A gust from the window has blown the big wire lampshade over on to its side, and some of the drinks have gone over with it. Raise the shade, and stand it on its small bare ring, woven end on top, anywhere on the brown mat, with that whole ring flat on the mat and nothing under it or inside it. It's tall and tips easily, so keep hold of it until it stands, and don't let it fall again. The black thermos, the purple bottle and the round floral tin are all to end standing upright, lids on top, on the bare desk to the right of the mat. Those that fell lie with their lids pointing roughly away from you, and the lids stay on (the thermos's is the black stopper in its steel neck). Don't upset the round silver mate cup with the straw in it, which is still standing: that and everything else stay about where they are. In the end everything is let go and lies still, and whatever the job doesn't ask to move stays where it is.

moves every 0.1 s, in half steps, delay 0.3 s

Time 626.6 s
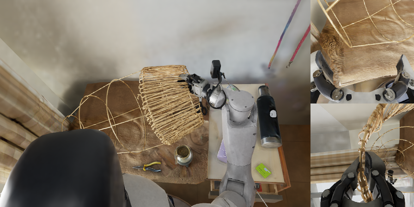C559 R496673379423507564500599490003e544722281 L371739324534529589594495466126e372695196

R482380494513492468497
R480380492515490468497
R475382491513488468497
R475384491515486468497
R471390488515484470497e485356516
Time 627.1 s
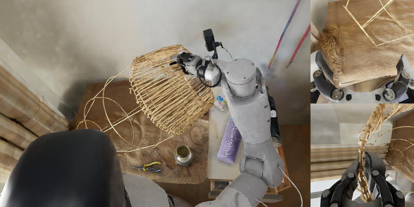C559 R490645378423524559528596498003e558691294 L371739324534529589594495466126e372695196

R469396489516482472497e473360508
R467404491515482470497
R465410492516484472497
R463422490516482474498
R463434490514480474498
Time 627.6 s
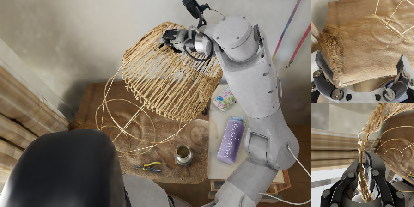C559 R482622375423541549553584514003e555658299 L371739324534529589594495466126e372695196

R464452494515482478498e440416488
R466464496514486482498e453436484
R479474499512492483498
R479482497509492488498
R481484496508492492498
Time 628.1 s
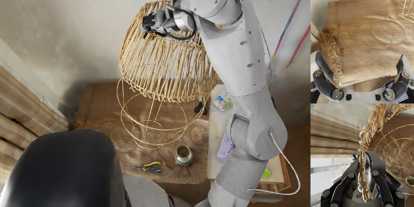C559 R472610373425554539566567534003e540635300 L371739324534529589594495466126e372695196

R485488499509494494498
R489488498509496494498
R487488497509494494498
R485488497509494494498
R489488498507496494498
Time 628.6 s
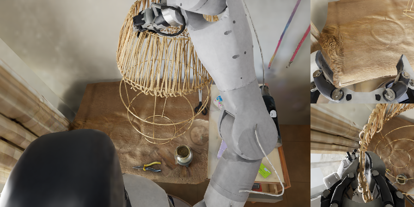C559 R467609373428559536570558543003e533627298 L371739324534529589594495466126e372695196

R495488497505498497498
R502486500
R501484498
R499484496
R499484496
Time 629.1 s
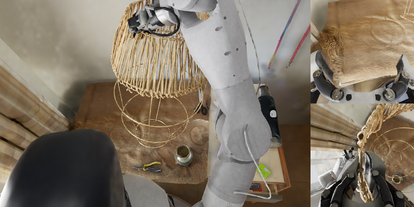C559 R464610373430562535570553547003e530624297 L371739324534529589594495466126e372695196

R498488499
R498492500
R500496500
hold
hold
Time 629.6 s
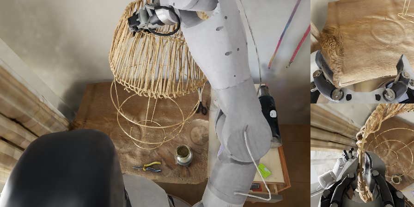C559 R464609373430561536570553548003e530623297 L371739324534529589594495466126e372695196

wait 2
R493508516
R487518532
R476526530500502498498
R470528519501502496498
R455518490503500495498
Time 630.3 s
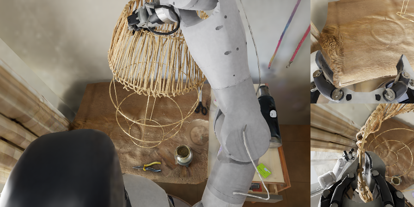C559 R464608374429561537570552549003e529623297 L371739324534529589594495466126e372695196

R443514468504498493498
R440510455504496491498
R441510452504498491498e503478479
R459508466503498493498e501480479
R464512471504500491498
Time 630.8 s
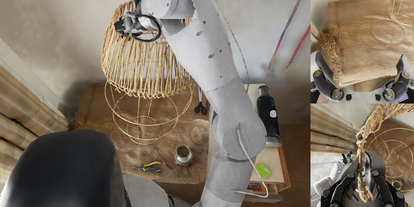C559 R453612374432562539572548549003e527624297 L371739324534529589594495466126e372695196

R453514468506502490498
R460514468504500491498
R457516467502498491498
R451520464502500491498
R458518469503498493498
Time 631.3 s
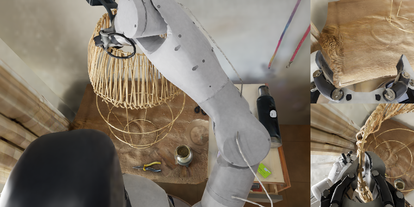C559 R442613365435564542575542551003e527619293 L371739324534529589594495466126e372695196

R458520469502498491498
R456524469502500491498
R465520473503498493498
R472520478501498494498
R471522480501500494498
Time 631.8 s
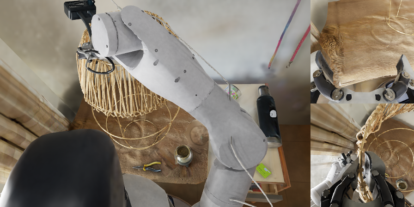C559 R431615357439565545577537552003e525617292 L371739324534529589594495466126e372695196

R475520483501500494498
R478520485501500494498
R481520488
R480520486499498494498
R488518493
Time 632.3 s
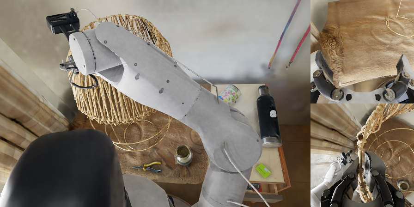C559 R424617352441566546578532554003e521615290 L371739324534529589594495466126e372695196

R490516494
R490516494499500496498
R490518492
R488518491
R490516494
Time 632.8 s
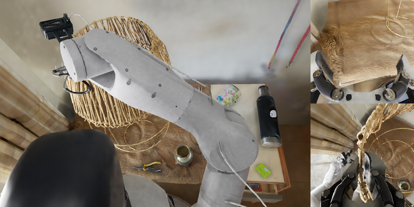C559 R420618349442567547578530554003e520615290 L371739324534529589594495466126e372695196

R493516496499500496498
R495516497
R496516499499500496540
R498514500497500497540e495496495
R500512502497500497540e495496495
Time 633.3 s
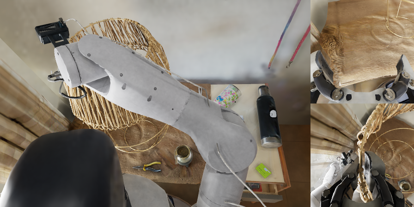C559 R418619347442567547578529555002e519614290 L371739324534529589594495466126e372695196

R503510505499502496524
R501510506500502498511
R501512504
R500510500
R500506502
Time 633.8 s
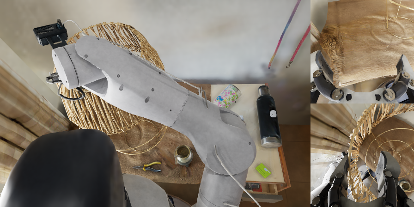C559 R418620347443567547579529555054e518613289 L371739324534529589594495466126e372695196

R500504502
R500504502
R500504500
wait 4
R505464503
R507424504
R508396508
R508394506
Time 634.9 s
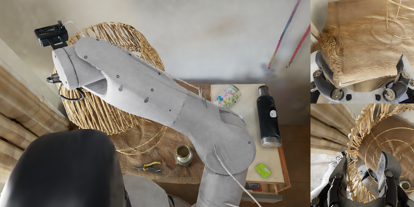C559 R418620347444568546579528554056e517613289 L371739324534529589594495466126e372695196

R530422514506504507509
R554446520511508512509
R556466520509506510505
R555480516509504510513
R559486517511506512512
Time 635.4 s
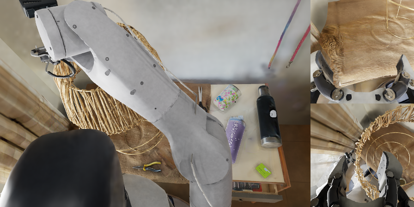C559 R422601350443566548579529554062e508610284 L371739324534529589594495466126e372695196

R568488519511506514507
R541492509508502508500
R542494511506504509512
R555490516511506512512
R571486520511506514507
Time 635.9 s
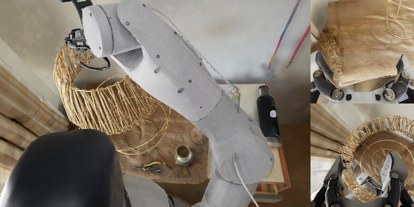C559 R438597356440556557580532551076e526612284 L371739324534529589594495466126e372695196

R544492510506502509500
R542494511506504509512
R555494516511506510512
R571492520511508512507
R544494510506504509500e536528506
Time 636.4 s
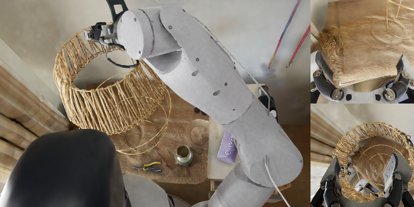C559 R451596360439547564579536550090e539617283 L371739324534529589594495466126e372695196

R542502511504504507510e532532507
R551510515504506509510
R569510523507510511506
R544506510504506507500
R539514509501506506507
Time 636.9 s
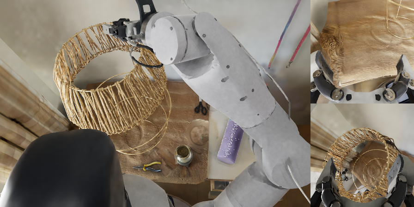C559 R464597365440538570579539547105e549624283 L371739324534529589594495466126e372695196

R548524513501508506507
R562530520499510506500
R540520513499508504500
R536524512499508504505e521528501
R544534514499510504505e524536498
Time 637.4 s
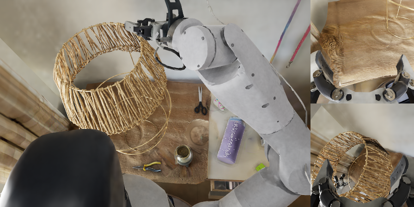C559 R478602370443533575580543541115e558631281 L371739324534529589594495466126e372695196

R556540518495510505500
R535524508497506503500
R533528509497508503500
R538542514496510501500
R549552517494512501500
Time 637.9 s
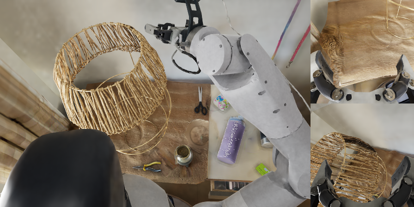C559 R489611374449534579582547533119e564639279 L371739324534529589594495466126e372695196

R531532511494508501500
R529534510494508501506
R536544512494510501506
R544556514490512502500
R529536508494508501500
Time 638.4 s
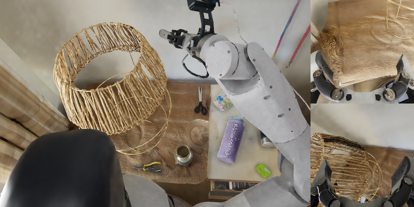C559 R498621377455537581584549524121e568644277 L371739324534529589594495466126e372695196

R527536508494508499500
R531548511492510500500
R539560516490512500500
R525538509494508499500
R524538507494508499500
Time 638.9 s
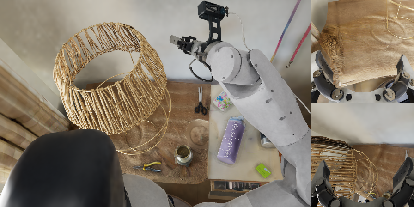C559 R506633380462543582585551513125e571648275 L371739324534529589594495466126e372695196

R531548509492510500500
R536562514488512501500
R523538509492506500500
R525538509492506500500
R531550511490510500500
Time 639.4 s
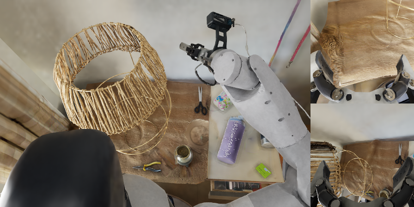C559 R514647383469550581586551501125e573652274 L371739324534529589594495466126e372695196

R538564512488512501500
R525540509494508499500
R525538509494508499500
R529548510490510500500
R536562512487512499500
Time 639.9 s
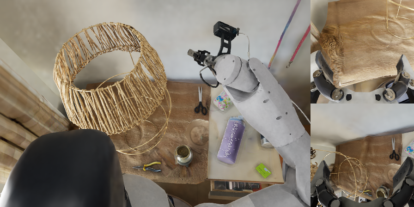C559 R520660386476558578586550490125e573654274 L371739324534529589594495466126e372695196

R525538511494508499500
R525540509492508500500
R531550511490510500500
R536562514488512501500
R523540509494508499500
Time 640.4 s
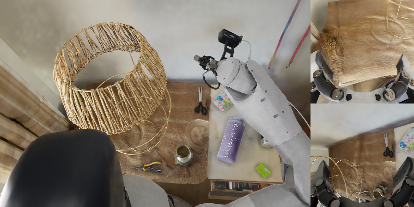C559 R527672388482565574585548479125e574657275 L371739324534529589594495466126e372695196

R523538509494508499500
R529550512490510500500
R534562513487512499500
R523540509492508500500
R521538510492508500500
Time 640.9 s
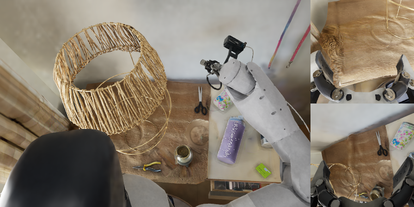C559 R534685390488571570583545468125e573659276 L371739324534529589594495466126e372695196

R530550514492510500500
R534562513487510499500
R523540509492508500500
R521538510494508499500
R529550512490510500500
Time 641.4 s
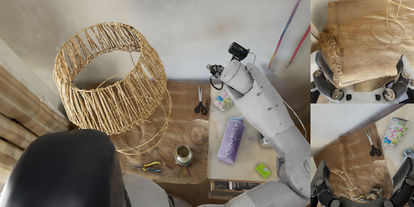C559 R541699393494577563580541456125e572661279 L371739324534529589594495466126e372695196

R534562513487512499500
R523540509492508500500
R523540509492508500500
R530550514492510500500
R532564513487510499500
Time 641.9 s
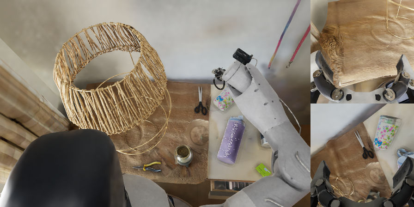C559 R547712395500583556576536447125e570663284 L371739324534529589594495466126e372695196

R523540509492508500500
R523538509494508499500
R530550514492510500500e478502528
R532558513487510499500e473504533
R529538510491508498500
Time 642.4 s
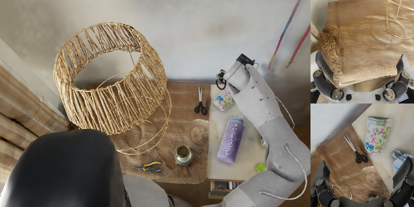C559 R554725397504588548572531438125e567665289 L371739324534529589594495466126e372695196

R519530510496506499500
R516530508496506499500
R514530507496506501500
R512524505496504501500
R509518504
